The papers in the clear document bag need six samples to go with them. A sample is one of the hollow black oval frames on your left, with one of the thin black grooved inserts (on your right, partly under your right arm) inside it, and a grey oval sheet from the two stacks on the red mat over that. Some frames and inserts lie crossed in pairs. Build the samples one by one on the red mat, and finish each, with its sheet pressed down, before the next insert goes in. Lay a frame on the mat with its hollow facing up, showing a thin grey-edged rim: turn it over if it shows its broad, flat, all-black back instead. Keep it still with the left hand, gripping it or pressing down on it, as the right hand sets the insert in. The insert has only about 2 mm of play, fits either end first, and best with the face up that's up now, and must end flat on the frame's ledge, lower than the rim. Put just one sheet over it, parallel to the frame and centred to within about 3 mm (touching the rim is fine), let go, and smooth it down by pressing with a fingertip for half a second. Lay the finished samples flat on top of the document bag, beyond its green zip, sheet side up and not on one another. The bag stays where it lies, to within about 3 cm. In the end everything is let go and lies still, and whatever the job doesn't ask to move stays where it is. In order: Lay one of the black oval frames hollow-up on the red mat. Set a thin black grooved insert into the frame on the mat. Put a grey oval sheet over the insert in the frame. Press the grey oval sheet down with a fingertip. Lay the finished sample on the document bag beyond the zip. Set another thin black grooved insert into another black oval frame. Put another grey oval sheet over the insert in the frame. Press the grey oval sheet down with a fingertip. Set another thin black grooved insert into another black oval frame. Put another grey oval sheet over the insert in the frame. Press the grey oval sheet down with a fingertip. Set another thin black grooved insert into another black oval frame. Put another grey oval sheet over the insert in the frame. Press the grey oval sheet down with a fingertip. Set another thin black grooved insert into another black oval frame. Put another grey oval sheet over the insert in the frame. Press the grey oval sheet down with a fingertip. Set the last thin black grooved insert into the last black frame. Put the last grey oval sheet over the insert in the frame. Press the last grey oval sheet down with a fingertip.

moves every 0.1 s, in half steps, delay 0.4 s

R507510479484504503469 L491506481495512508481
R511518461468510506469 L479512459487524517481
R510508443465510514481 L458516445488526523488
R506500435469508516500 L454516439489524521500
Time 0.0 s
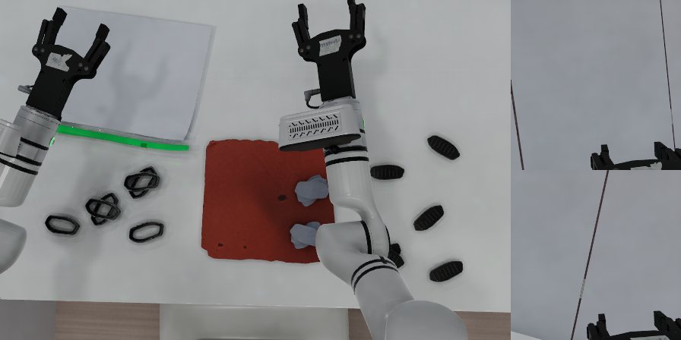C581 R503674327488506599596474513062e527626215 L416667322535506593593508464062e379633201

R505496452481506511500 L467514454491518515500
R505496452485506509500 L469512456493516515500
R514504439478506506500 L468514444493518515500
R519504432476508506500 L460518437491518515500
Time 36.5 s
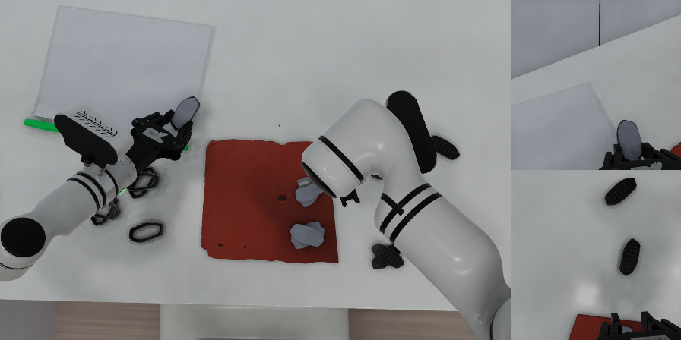C581 R509703266500600500532500405030e542602230 L442701293533574559587500451030e379600239

R523500506500510502500 L496534530502468500490
R519500507500510502500 L505526516502482500490
R519500507502512500500 L509518507
R517500507502512500500 L504510504
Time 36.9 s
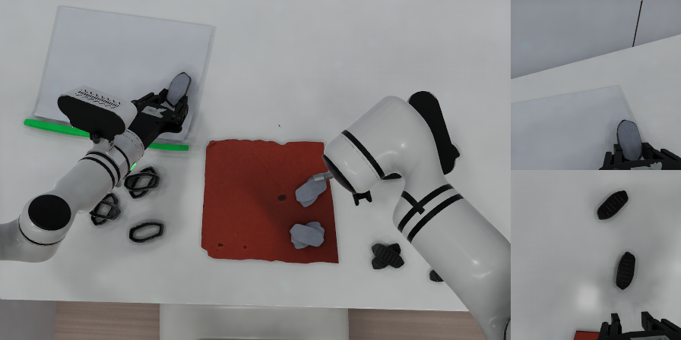C581 R514703267500600500526500404030e545601229 L439705303521574564595500469030e386604238

R516502505500510500500 L502506502
R517502507500510502500 L504502500
R516502505500510502500 L504502498
R519502507500512500500 L504502496498500500514
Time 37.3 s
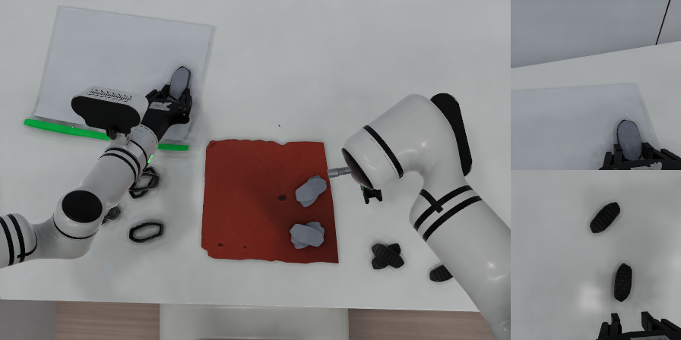C581 R518704268500600500519500402030e546601228 L438710306514573567598500480030e393610236

R517502507500512500500 L504502496498500500507
R514504505502508500500 L502488494
R512506503 L501476490
R508504503 L501470488
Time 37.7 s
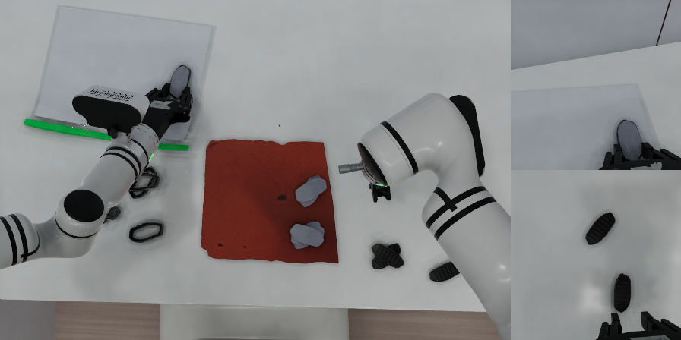C581 R522704268500600500513500401030e547601227 L438711307513573567598500480031e394611236

R502500504 L499470490
L499476490
L499480492
L500482494
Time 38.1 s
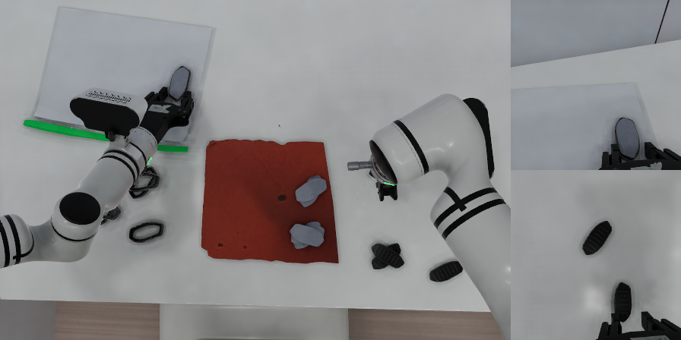C581 R525705269500600500509500400030e548602226 L438709304513574566598500480037e392609237

L500484496
L500484496
L500484494
L500486496
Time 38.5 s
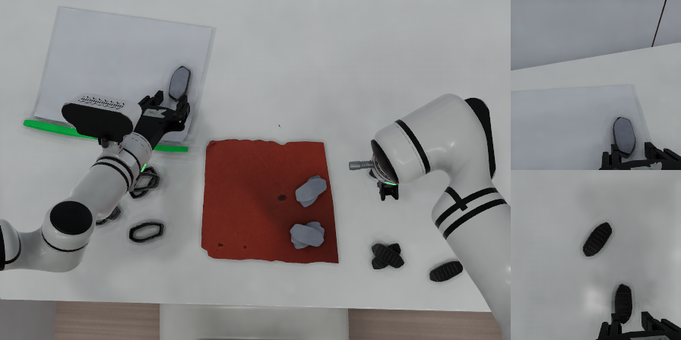C581 R525705269500600500509500400030e548602226 L438705302513574566598500480037e389606238

L500490502
L500494504
L502496504
L502496504
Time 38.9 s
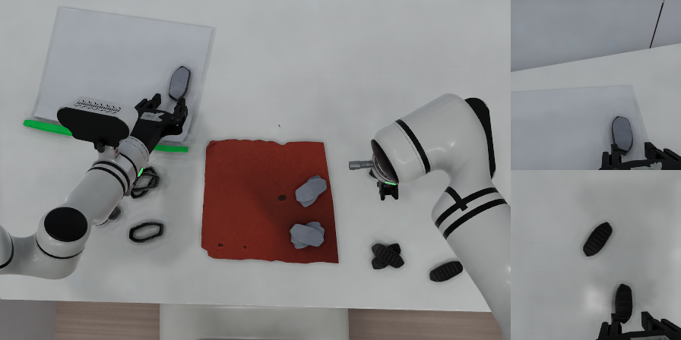C581 R525705269500600500509500400030e548602226 L438703300513574566598500480037e388605238

L502494504
L500496502
hold
hold
hold
